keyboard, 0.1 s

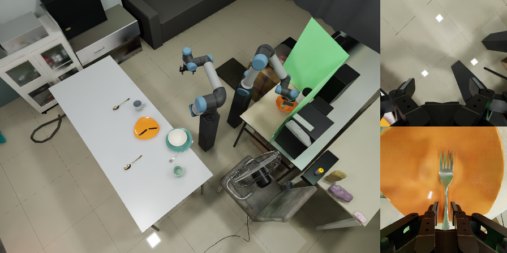R 931 2000 1318, 15 91 38, -93 1 36, 20. L -30 1768 1454, 1 100 2, 100 -1 -1, 85. Camera 2086, 0 89 46, 100 1 0

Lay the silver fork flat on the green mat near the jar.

R> f4
